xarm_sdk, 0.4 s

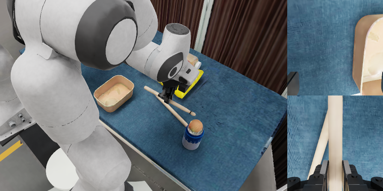R 392 -222 105, 0 0 -100, -100 -8 0, 14. L 346 124 122, -19 -32 -93, 0 -95 32, 85. Camera -134 -541 889, 47 40 -78, 65 -76 0
right.set_servo_cartesian([391.6, -221.6, 105.3, 179.7, 0.1, -85.3])
right.set_gripper_position(137)
left.set_servo_cartesian([346.3, 123.8, 122.0, 160.8, 10.4, -3.8])
left.set_gripper_position(849)

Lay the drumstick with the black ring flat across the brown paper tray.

right.set_servo_cartesian([392.0, -221.8, 105.6, 179.8, 0.1, -85.3])
right.set_gripper_position(0)
left.set_servo_cartesian([354.6, 169.8, 151.8, 160.7, 11.4, -4.6])
left.set_gripper_position(850)
